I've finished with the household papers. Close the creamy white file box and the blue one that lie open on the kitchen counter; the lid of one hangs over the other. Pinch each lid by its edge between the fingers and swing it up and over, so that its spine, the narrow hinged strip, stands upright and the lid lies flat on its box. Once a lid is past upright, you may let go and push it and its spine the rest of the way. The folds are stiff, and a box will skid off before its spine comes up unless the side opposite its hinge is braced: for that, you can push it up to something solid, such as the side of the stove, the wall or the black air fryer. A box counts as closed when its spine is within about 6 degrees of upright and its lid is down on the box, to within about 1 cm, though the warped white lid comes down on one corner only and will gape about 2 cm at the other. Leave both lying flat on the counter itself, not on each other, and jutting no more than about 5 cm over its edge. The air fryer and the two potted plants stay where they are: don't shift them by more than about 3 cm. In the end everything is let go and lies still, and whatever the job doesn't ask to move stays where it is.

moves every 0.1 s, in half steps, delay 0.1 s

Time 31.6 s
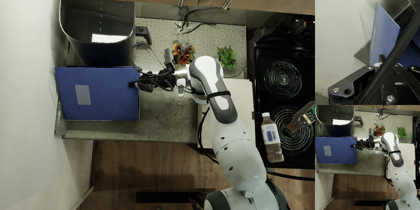C581 R488720300402517488504573569004e569657201

R518520521504494502497
R519520516504494502497
R517520510504494502497
R518520504506494501497
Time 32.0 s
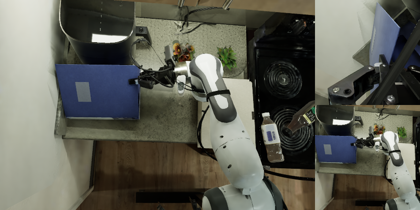C581 R488720302402517488504573568004e569661202

R517522503506494501497
R518522501506496501497
R517522500506496501497
R517522500507496500497
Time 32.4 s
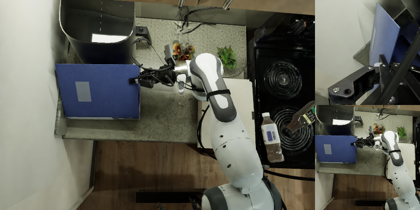C581 R488720303402517487504573568004e569662202

R517522500507496500497
R517522500507496500497
R516528478507496500497
R517532455507496500497
R516536444507496500497
R515534435506496501497
R514532441506496501519
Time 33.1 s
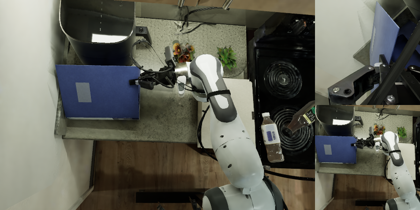C581 R488721301402516488504573568003e569660202

R514530451504496499519
R514526458504496499519
R513518463504494499509
R515516467506494501500
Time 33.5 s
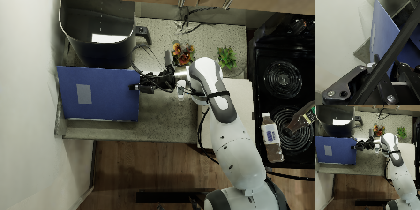C581 R488723298402517488504573569022e569657201

R515516469506494501500
R516516471
R515514477
R513508483
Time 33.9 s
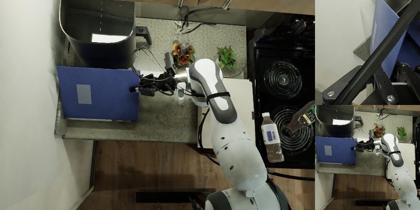C581 R489724296402517487503571571023e570656200

R507502490
R503498493
R530498498500500497500
R559500499500502493500
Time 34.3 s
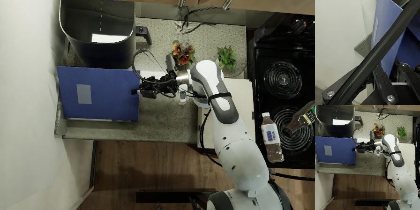C581 R490725294402517486502571571023e571654200

R564500500500502493500
R560478484503506483486
R547458466506510474486
R498456460509514461480
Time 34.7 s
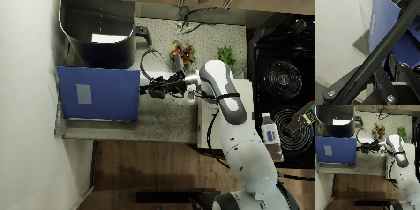C581 R499724294403521487506570571016e573649198

R456460460510520453490
R421488476511520450492
R406514489508520453500
R422528502505518462500
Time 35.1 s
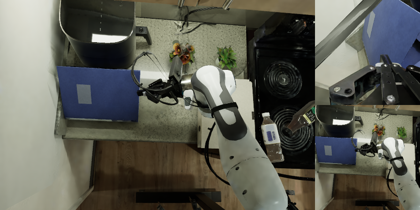C581 R494719290409541496524562574000e568634189

R456552527502516472500
R485568551501514477500
R501576566499514481500
R501586576499512486500
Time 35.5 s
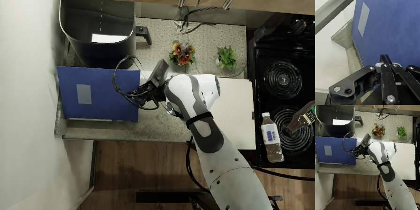C581 R487724289416554501537555575000e561631186

R491592583501510487500
R484586581500508490500
R481588576500508493500
R481582569499508496500
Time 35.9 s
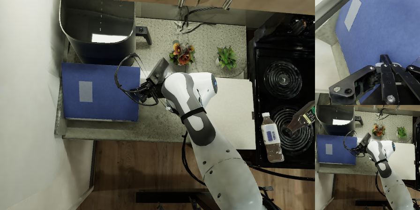C581 R489735295419559504542553574000e559638190

R480576561499506498500
R480562554499506498500
R481552549
R483544545
